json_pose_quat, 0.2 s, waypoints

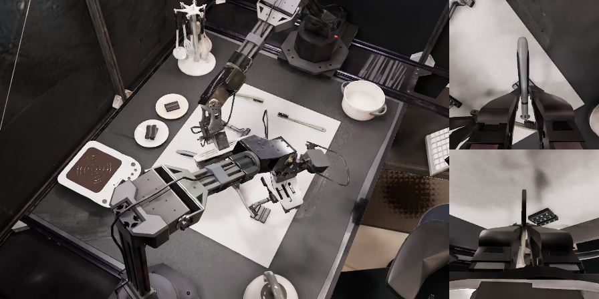R -22 120 61, -51 35 -79, -61 -80 4, 3. L -121 112 84, 2 -7 -100, -76 64 -6, 9. Camera -244 589 989, 27 -49 -83, -88 -48 0
{"right": {"position": [-0.022, 0.120, 0.061], "rotation": [0.085, -0.894, 0.309, 0.315], "gripper": 0.003}, "left": {"position": [-0.121, 0.112, 0.084], "rotation": [0.006, 0.420, -0.907, 0.035], "gripper": 0.009}}

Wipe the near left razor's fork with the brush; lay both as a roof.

{"right": {"position": [-0.017, 0.132, 0.064], "rotation": [0.089, -0.896, 0.299, 0.317], "gripper": 0.000}, "left": {"position": [-0.119, 0.113, 0.083], "rotation": [0.009, 0.420, -0.906, 0.039], "gripper": 0.000}}
